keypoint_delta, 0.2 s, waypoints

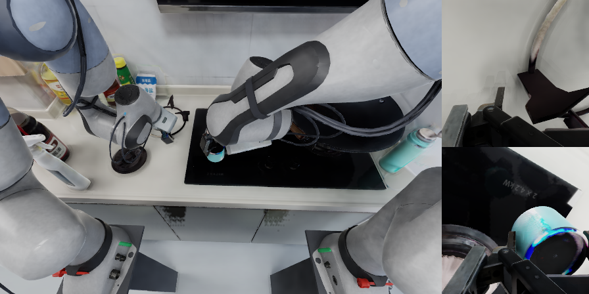R -24 561 394, -33 94 1, -85 -29 -44, 69. L -231 663 580, 7 91 42, -32 -38 87, 87. Camera 687, -1 81 59, 100 1 0

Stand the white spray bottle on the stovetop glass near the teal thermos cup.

R451540502463488481533512511 L490480491500499502500501494
